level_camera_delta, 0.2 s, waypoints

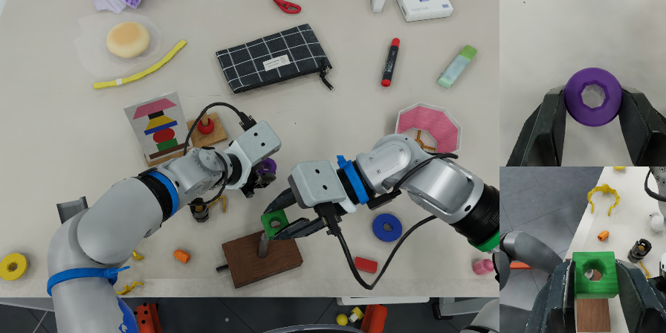R 35 503 162, -81 52 -28, -34 -2 94, 32. L 28 622 298, 58 73 36, 53 0 -85, 35. Camera 671, 0 90 44, 100 0 0

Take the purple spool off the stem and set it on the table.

R487501494499499499468 L500513510502497499465
